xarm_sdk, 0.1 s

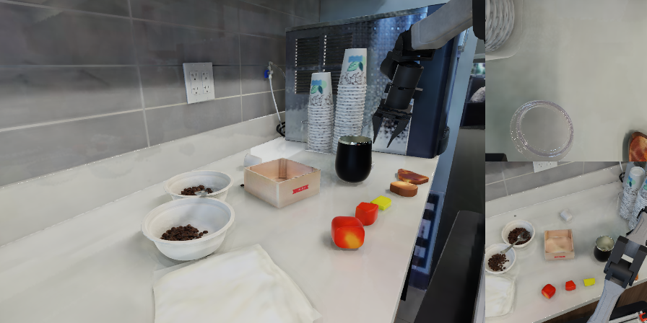R 331 -297 89, 24 -13 -96, -96 -18 -22, 33. Camera 103 481 280, 66 -68 -31, -72 -69 -4
arm.set_servo_cartesian([330.6, -297.5, 89.0, -167.4, -9.5, -81.3])
arm.set_gripper_position(374)

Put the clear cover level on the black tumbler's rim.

arm.set_servo_cartesian([358.1, -294.6, 113.3, -163.0, -5.4, -99.0])
arm.set_gripper_position(293)
